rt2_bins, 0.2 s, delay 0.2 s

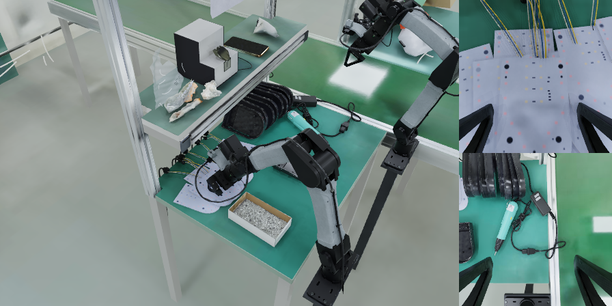R 281 -352 302, 46 3 -89, 1 -100 -2, 98. L 466 222 34, 57 -8 -82, -12 -99 1, 97. Camera -85 952 1059, 41 -59 -70, -82 -58 0

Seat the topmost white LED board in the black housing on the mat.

0 128 128 128 128 128 128 0 128 128 129 128 128 128 0
